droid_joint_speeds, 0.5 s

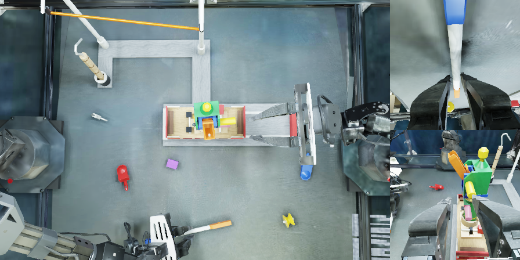R joints -24 -28 58 -59 -32 47, 53 -101 244, -7 98 -21, 100 8 3, 26. L joints -35 22 18 41 36 101, -201 31 24, 13 -49 -86, 98 22 3, 9. Camera -3 4 857, 8 2 -100, 1 -100 -2

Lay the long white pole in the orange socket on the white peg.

[0.00, 0.00, 0.00, 0.00, 0.00, 0.00, 0.54, 0.11, -0.33, -0.06, -0.32, 0.12, -0.54, 1.00]
